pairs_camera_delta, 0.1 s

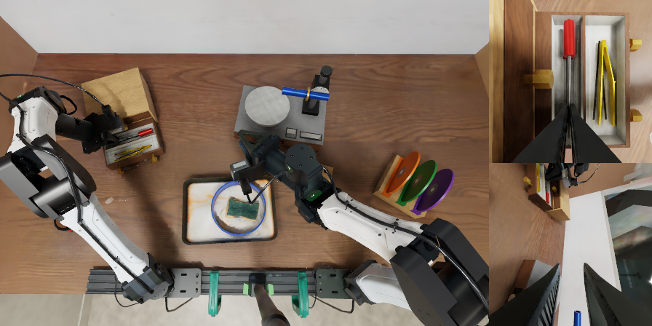R -3 -60 653, -72 -56 41, -3 -57 -82, 33. L -395 -68 811, 41 18 89, 34 88 -33, 5. Camera 786, 0 -34 -94

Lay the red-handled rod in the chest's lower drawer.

R: position x=+0 y=+0 z=+0 rotation rx=+0.0 ry=+0.0 rz=+0.1 grip=+3 | L: position x=+0 y=-3 z=-1 rotation rx=+0.3 ry=-0.1 rz=-0.3 grip=-5
